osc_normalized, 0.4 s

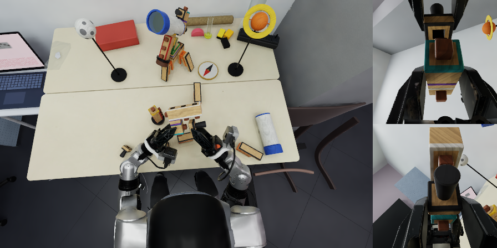R 250 -30 239, 64 66 41, 65 -17 -74, 31. L 260 30 233, 42 -75 51, 65 -15 -75, 31. Camera 138 0 703, 27 -1 -96, -5 -100 0

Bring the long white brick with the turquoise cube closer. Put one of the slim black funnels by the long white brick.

[-0.001, -0.002, -0.001, 0.000, 0.000, 0.000, 0.53, 0.000, 0.001, 0.001, 0.000, 0.000, 0.000, 0.53]
